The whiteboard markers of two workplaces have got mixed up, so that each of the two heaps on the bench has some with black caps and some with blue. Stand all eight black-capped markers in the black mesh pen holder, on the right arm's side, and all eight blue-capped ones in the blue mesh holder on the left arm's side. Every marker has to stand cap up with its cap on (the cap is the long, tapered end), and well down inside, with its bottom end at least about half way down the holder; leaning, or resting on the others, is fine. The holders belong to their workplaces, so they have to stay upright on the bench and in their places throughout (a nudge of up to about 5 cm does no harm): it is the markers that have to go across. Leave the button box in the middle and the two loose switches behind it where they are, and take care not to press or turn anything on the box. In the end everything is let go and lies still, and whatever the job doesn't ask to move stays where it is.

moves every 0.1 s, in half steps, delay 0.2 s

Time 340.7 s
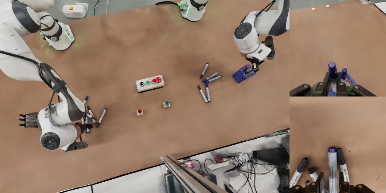C574 R412730267494597522402499480030e370617353 L673702359569572490489497401015e603580453

R499508501 L503514497
R499510501 L501512499
R499514501 L503518500
R500512500 L503516500
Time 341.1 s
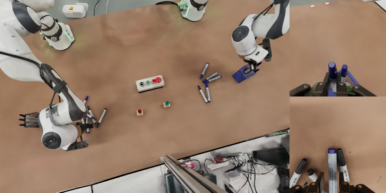C574 R412732268495597522402499480030e370618353 L673706359569572490489497401015e602582450

R500510500 L503512497
R499508501 L503510497
R499508501499500499470 L501510499500500500514
R499508501499500499470 L501508499500500500510
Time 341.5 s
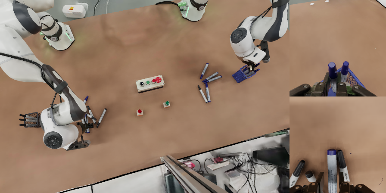C574 R412734268495597522402499480030e370618353 L673709359569572490489497401015e602583448

R499504501499500499473 L503502497500500500510
R500502500500500500483 L503500497
R500500500500500500485
R500500500500500500485
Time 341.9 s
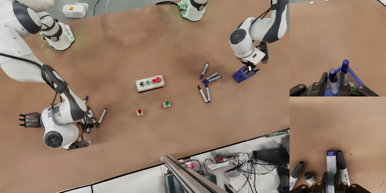C574 R412735268495597522402499480015e370618353 L673710359569572490489497401025e601584447

R500500500500500500485
hold
R506462505500504500490 L480470504
R513424512499508501490 L461442507500500503500
R532428533499516501490 L444436511502500510515
R546464548497522503490 L445456512505500515515
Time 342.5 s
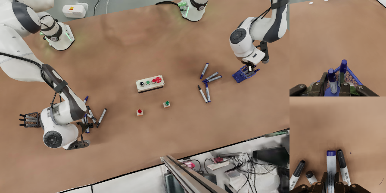C574 R413731268495598521402499482015e370617354 L671707358569572490489497401025e601583448

R548500548496524502490 L454478509506500517513
R547492544494524503490 L448482506506500517500
R546478545496526502490 L442480506506500517500
R546484545496524502490 L444482508506500517500
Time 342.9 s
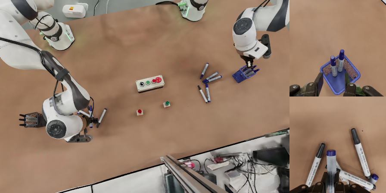C574 R422724277497598520400497497015e372608360 L660699359561579491489498401040e602577459

R547492544496524502490 L442486506506502517500
R546490545496526502490 L439488506505502518500
R547486544496524502490 L441488508505500518500
R547486546496524502490 L441488508506500517500
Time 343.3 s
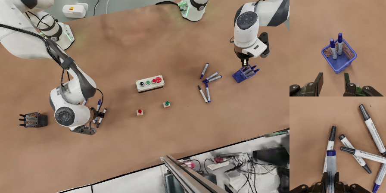C574 R432720286498598518401496516015e375602367 L648696359551586493488500401040e602576463

R548490545496526502490 L441490508506502517500
R547490544496526502490 L441490505506502517500
R547488544496526502490 L441490508505500518500
R547488544497526500490 L439490506505500518500
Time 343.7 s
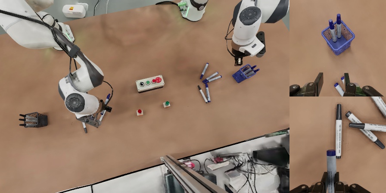C574 R443718296500599515406495534015e377598372 L636694360540592496487501401040e602575466

R545490542497524500490 L441492508503502517500
R546490545497524500490 L439494506506502517500
R548490545496526502490 L439492506505502518500
R547488544497526500490 L441492505505502518500
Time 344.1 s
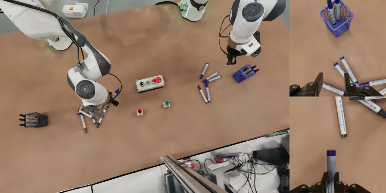C574 R454716305502599513414495551015e380595378 L624693361528596498486502401040e601574468

R547490544497526500490 L442492506503502517500
R547490544497526500490 L441494508505502518500
R547490544497524500490 L438492505505502518500
R548490545497524500490 L439494506506502517500
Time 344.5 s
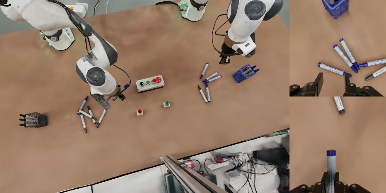C574 R464713314504599511426495567015e383593383 L612692361515599500484503401040e600574469

R545490542497526500490 L438494505505502518500
R545490542497526500490 L439496504503502517500
R547490544497524500490 L442498504503502517500
R547490541499526499490 L439498506505502518500
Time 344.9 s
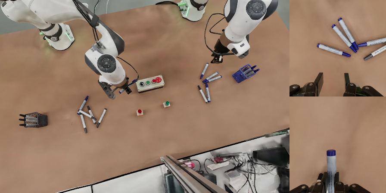C574 R475711324505599509439496579015e386592387 L599691361503600503483503402040e599574469

R547490538499524499490 L438496505505502518500
R547490541497524500490 L441496505505502518500
R550490543497526500490 L439496504505502518500
R550492541497526500490 L439498504503502517500
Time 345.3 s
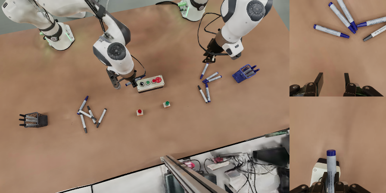C574 R485709333507599507455497589015e389592392 L587690362490599505481503402040e598574468

R549492538499526499490 L439496504503502517500
R548492536499526499490 L438496505505502518500
R548492539499524499490 L442496504505502518500
R550492541499524499490 L439498504503502517500
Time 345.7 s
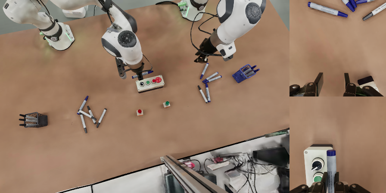C574 R495707343509599504473498596015e393593396 L574690362478597507480503402040e597575466

R551492539499526499490 L437498507502502518500
R549492538499524499490 L439498506502502518500
R550492541497524500490 L442498504502502518500
R548492539499526499490 L439498504503504517500
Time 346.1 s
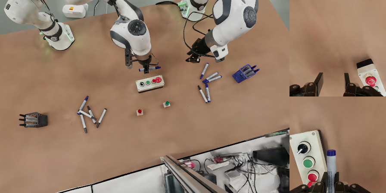C574 R506706352511599502491499600015e397595400 L562689363466593509479502402040e595575465

R547492535499524499490 L442498504503504517500
R528496520500514500490e524512533 L465500503503502511500
R522496512499510501490e522512535 L475498504502500510500
R525494517500512497490 L472496507502502507500
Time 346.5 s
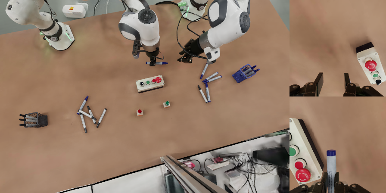C574 R516704361512599500508499600015e401598404 L551689363455589511477501403040e594576462

R525496520499512499490 L468498505500502508500
R516498509500510500490 L475500504502500507500
R516498509500508500490 L482500502502500507500
R515496511 L485500502
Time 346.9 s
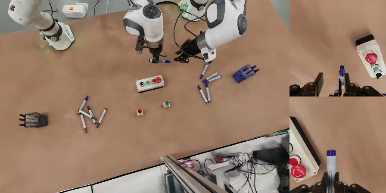C574 R520704364513599498516500599015e405600409 L545689364451586512477500403040e593576461

R512498508501504499490 L483498503502502504500
R510498504501506499490 L483498503
R510498507500506500490e515514533 L485500505500502506500
R512498511500504500490 L486500503
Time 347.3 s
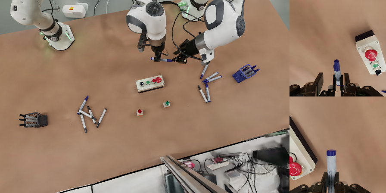C574 R523703366513599498520499598015e408602414 L543689364448585512477500403040e592577460

R507498507 L492500503
R498498493 L494498503
R497498494 L497498503
L497498503
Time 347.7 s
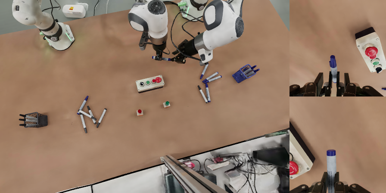C574 R524703368513599498522499597015e409604418 L541689364447584513476500403040e592577460

L497498503
L497498503
L497498503
hold
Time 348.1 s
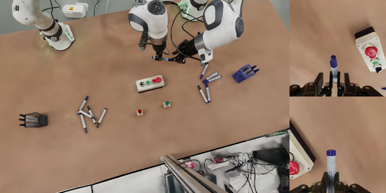C574 R524703368513599498522499597015e409604418 L541689364447584513476500403040e592577460

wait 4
L490512505501500501500
L480524506502500504500
L475536504
L480536498
L483526501
L486518501
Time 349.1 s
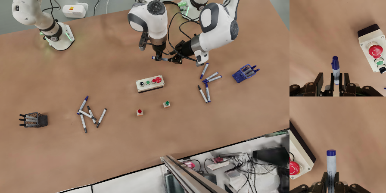C574 R524703368513599498522499597015e409604418 L537694365445582514476500403040e591578458

L490516499
L491516497
L493514499
L493514499
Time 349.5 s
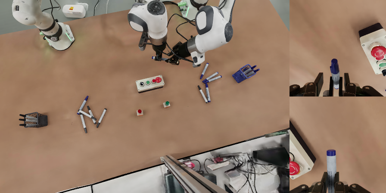C574 R524703368513599498522499597015e409604418 L534697366445582514476500403040e589579457

L493514499
L494512497
L494508497500500500460
L497506497500500500460
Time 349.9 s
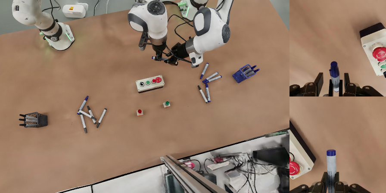C574 R524703368513599498522499597015e409604418 L533700366445582514476500403040e589579456

L497504497500500500462
L498504496500500500472
L497502497500500500481
L499504499500500500485
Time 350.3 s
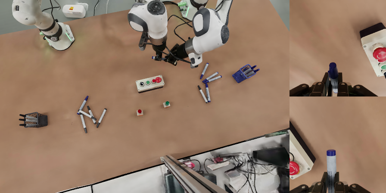C574 R524703368513599498522499597015e409604418 L533700366445582514476500403017e588579455

L499502499500500500485
R500498497499500499515 L499502499500500500485
R501496499499500499515
R491470495499496501515 L520504496
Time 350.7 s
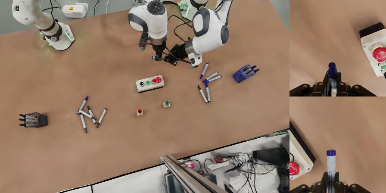C574 R524703368513599498522499597015e409604418 L532700366445582514476500403015e588580455

R477444492500492503507e487482520 L541502491499500499490
R479446494500492503500e488484524 L541500491
R473480488502480504500 L541496497500500492490
R461514472499468510500 L545494496499500483490
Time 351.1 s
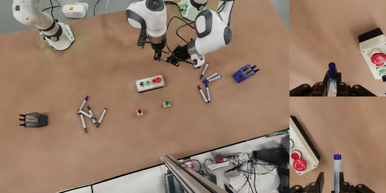C574 R522695365513599497519500598030e407602419 L537701365445583513477500403015e589580455

R452512452502464510500 L561490494498500479490
R455500461503464508500 L561490494499500480490
R458504469502464507500 L556492495499500480490
R455512466500464508500 L556494495498500479490
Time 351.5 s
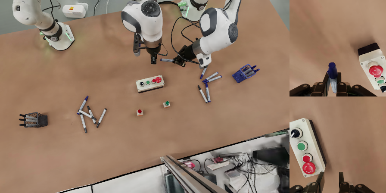C574 R514695358508600500496500600029e406600417 L547701363455588513477502403015e590579456

R455512463503464508500 L558490494496498480490
R455508463504464507500 L558492494496498480490
R458508463504464507500 L559494495499500480490
R458510466504464507500 L556492495499500480490
